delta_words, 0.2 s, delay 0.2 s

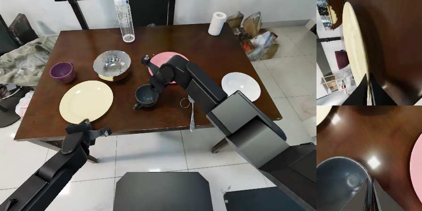R -25 490 373, -45 87 17, 56 13 82, 8. L -292 525 228, -20 46 87, 10 89 -44, 4. Base. Camera 548, 0 87 50, 100 0 0

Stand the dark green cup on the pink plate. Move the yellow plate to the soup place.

R right 8 up 30 away 12 cw 4 close 8 L right 4 up 18 tipaway 4 close 4
